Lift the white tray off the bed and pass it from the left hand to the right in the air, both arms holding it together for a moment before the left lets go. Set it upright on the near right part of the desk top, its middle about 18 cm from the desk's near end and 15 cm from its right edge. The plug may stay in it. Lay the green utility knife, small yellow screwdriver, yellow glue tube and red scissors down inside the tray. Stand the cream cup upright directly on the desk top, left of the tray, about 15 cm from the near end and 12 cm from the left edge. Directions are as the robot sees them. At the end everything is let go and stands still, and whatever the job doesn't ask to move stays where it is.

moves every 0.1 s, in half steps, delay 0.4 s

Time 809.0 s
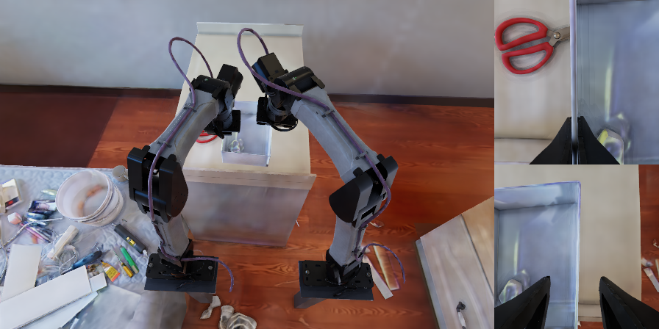C558 R515655386498588547599507492042 L479672388501595530600500496003

R504496501 L509476499504502495498
L506484496
L504490493
L502494494
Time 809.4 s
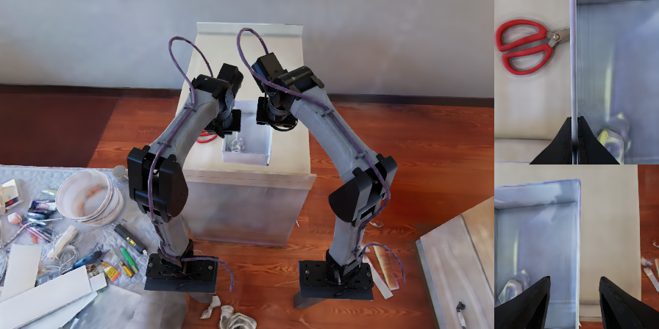C558 R516655386499588547599506491042 L480670388502595532600499496003

L502494494
L501494496
L501494498
L500494500
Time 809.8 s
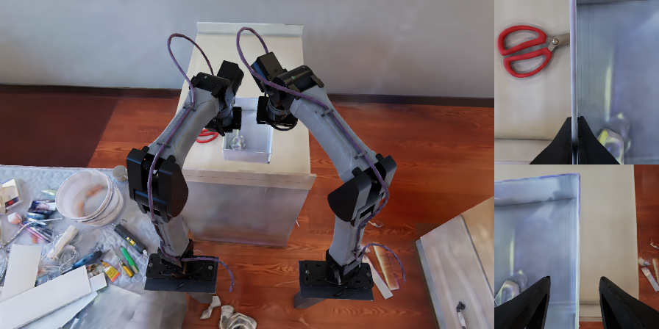C558 R516655387500588547599505490042 L480669388503595532600499496003

L500494500
L500494500
L500494500
L500496500
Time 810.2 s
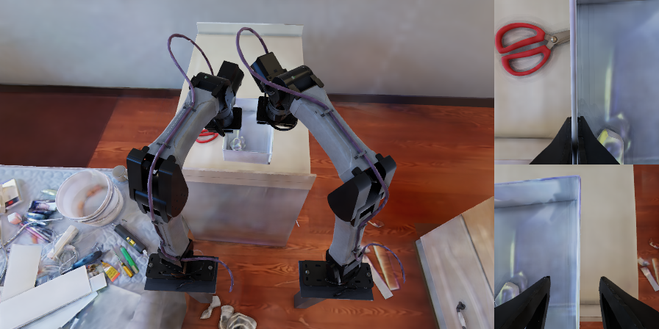C558 R516654387500588547599505490042 L480669388503595532600498496003

hold
hold
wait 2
R500518500
R502534501
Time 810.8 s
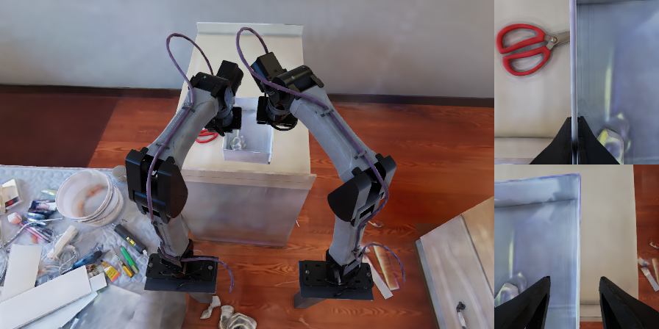C558 R516654387500588547599505490042 L480668388503594533600498496003

R503550499
R505540498
R502518501509500505500
R501494503512500508500
R501492503512500508500
R504498501508500507500
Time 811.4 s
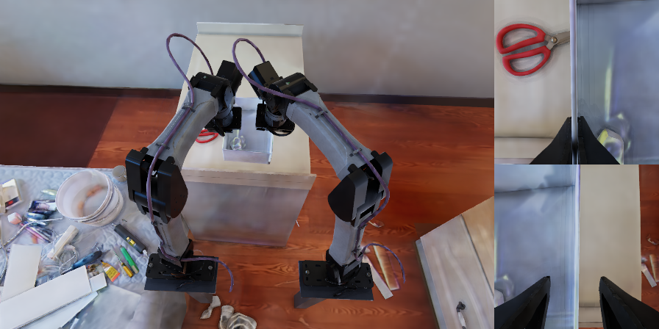C558 R516665386503591542600501490042 L480668388503594533600498496003

R504504499507500504500
R504506499505500504500
R503504497505500504500
R505502498507500504500
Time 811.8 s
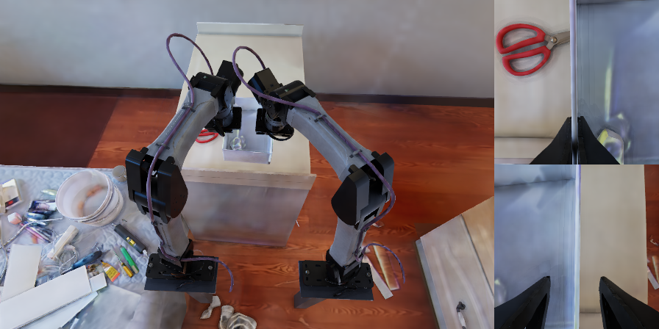C558 R516666386502589545599503490042 L480668388504594533600498496003

R505498498507500504500
R507492498507500504460
R505486498507500504460
R506486496505500504479
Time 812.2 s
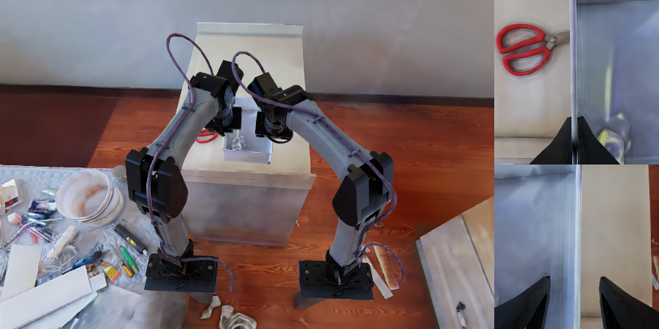C558 R516670387502589545599503490042 L480668388504594533600498496003

R506486496505500504500
R504488495505500504500
R503488497
R501490498
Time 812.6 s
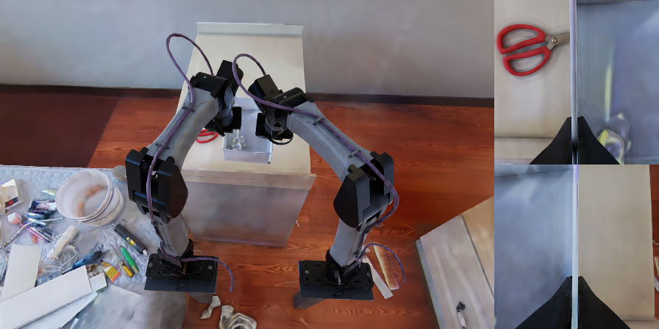C558 R516671387502589545599503490003 L480668388504594533600498496003

R498490499 L497502501
R497492501
R497492501
R497492501
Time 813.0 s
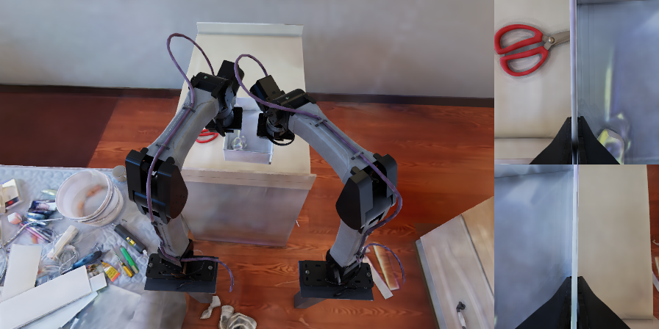C558 R517670386501589546599504489003 L481668387504594533600497495003

R497492501
R497492501
R497492501
R497494501 L497504501
R497494503 L497504501
R497494501 L497504501
R496496501 L497504501
R496496501 L496506499
R497496501 L496506499
R497496501 L496506499
R497496501 L496506499
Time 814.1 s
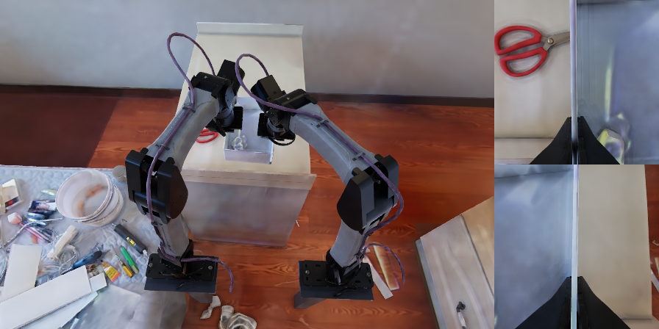C558 R518669386501588547599504489003 L481667388505594533600497495003

R497496501 L498506499
R497496501 L498506499
R497496501 L498506499
R497496501 L498506499
L498506499
L498506499
L498506499
L498506499
L498506499
L498504499
L498504499
L498504499
L498504499
L498504499500500500534
L498504499500500500534
L500502500500500500523
R510516501494504498497 L507490498
R509516503494504498497 L507490498
R508516501494504498497 L507490498
R506516500494504498497 L504460499506502500500
R506516500494504498497 L502430501511502499500
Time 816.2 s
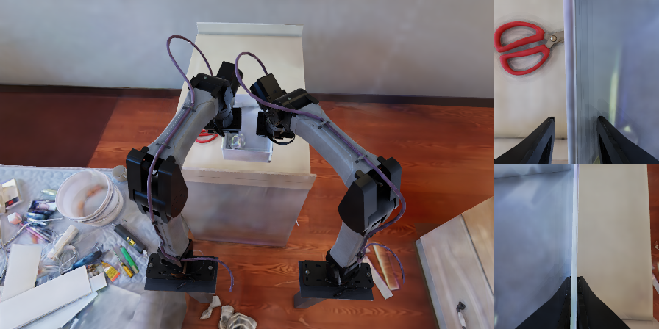C558 R516667386499587549600506492003 L480669388504595532600497497036

R504516499 L500424500511502499500
R506516500 L499422496508502501500
R504514499 L495428490506502502500
R504514499 L466442495505502504500
R503510499 L437460498504502506500
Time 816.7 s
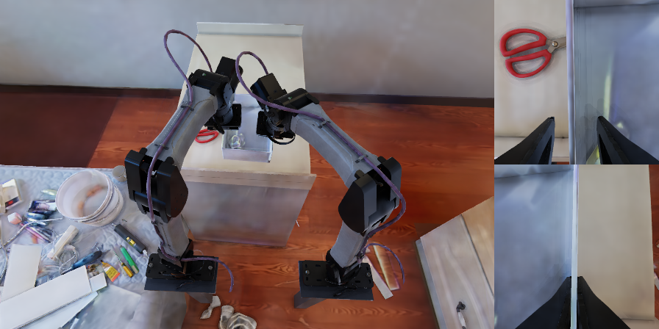C558 R516667386498587549599507491003 L481661389505593537600496497036

R503504499 L438480496499502508500
R523504520499498496497 L433486498502504507500
R545504543 L439486498502508505500
R558506558500498494497 L434488501505508504500
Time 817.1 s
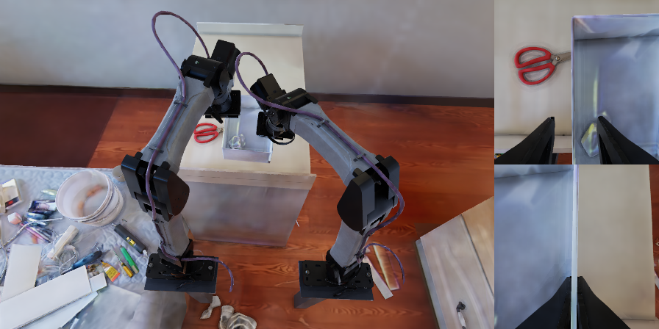C558 R516669386499588547599506490003 L478653390505591541600496497036

R556514564500494494497 L454486497506508500500
R546518564500490494497 L483482494507510498500
R539522560502488494497 L506478494508510496500
R527540550503488497497 L510478495508508496500
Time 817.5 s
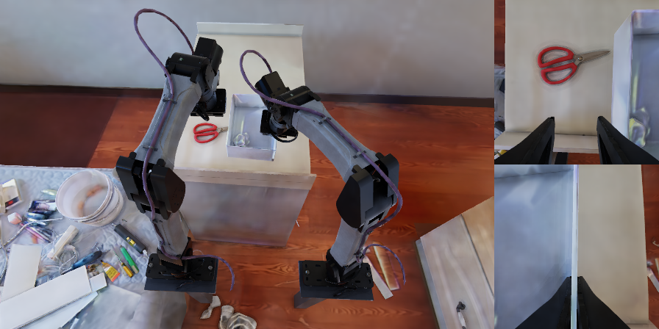C558 R523670391503589546599504487003 L466654392499592539600501499036

R516556539505490498497 L510480495508508496500
R505562527504490499497 L508480494508508496500
R499570516500490500497 L508482494506506496500
R494562513502492501497 L506488496
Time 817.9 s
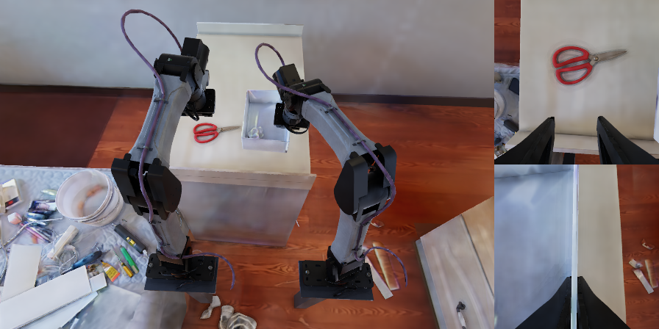C558 R533674400506589545599500487003 L462654392498592539600502499036

R492554512504494501497 L504496499
R490546509504494501497
R491538508504494501497
R492532506504494501497
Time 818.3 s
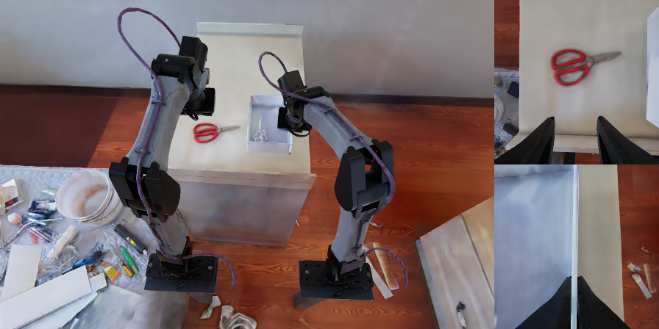C558 R534683402506589544599499489003 L463651391501591542600501496036

R492532504
R493530502
R493530502
R494532500
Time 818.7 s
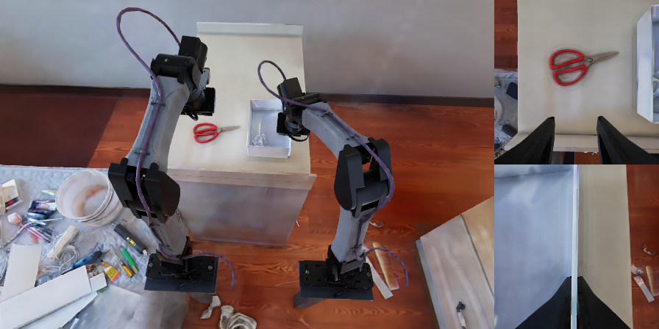C558 R534688403505589546599499489003 L463651391502591542600500496036

R494530500
R494524498 L500504500
R494518498 L498506499
R494516498 L498506499
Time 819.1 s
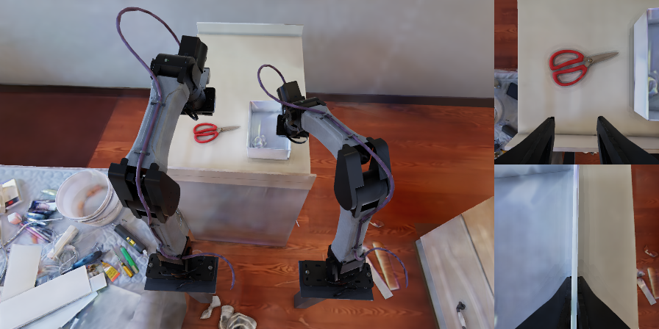C558 R534690404505588547599500490003 L463651391502590543600500496036

R495516496 L498506499
R495516496 L498506499
R495514496 L498506499
R497510497 L498504499
